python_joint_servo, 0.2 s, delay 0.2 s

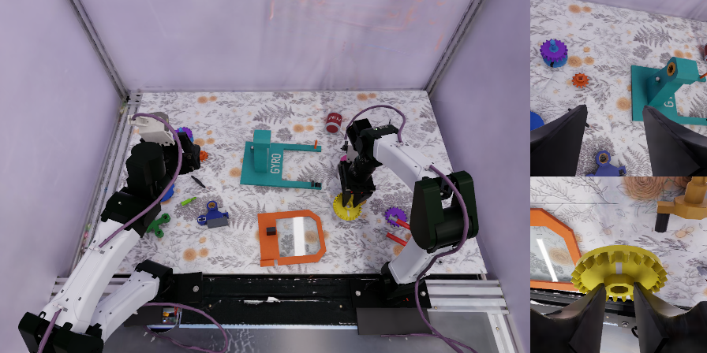R joints 13 95 68 -65 -8 13, 243 -211 93, -2 14 -99, 3 -99 -14, 28. L joints -25 47 46 -18 -12 -19, 298 229 278, 95 -12 -28, -5 -97 24, 52. Camera -194 15 965, 51 2 -86, 1 -100 -1
right.servo_j([0.231, 1.659, 1.191, -1.128, -0.144, 0.222])
right.gripper.move(0.028)
left.servo_j([-0.433, 0.823, 0.804, -0.322, -0.202, -0.327])
left.gripper.move(0.052)

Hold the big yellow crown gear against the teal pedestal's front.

right.servo_j([0.258, 1.727, 1.297, -1.009, -0.301, 0.378])
right.gripper.move(0.000)
left.servo_j([-0.611, 0.934, 0.793, -0.088, -0.323, -0.393])
left.gripper.move(0.050)
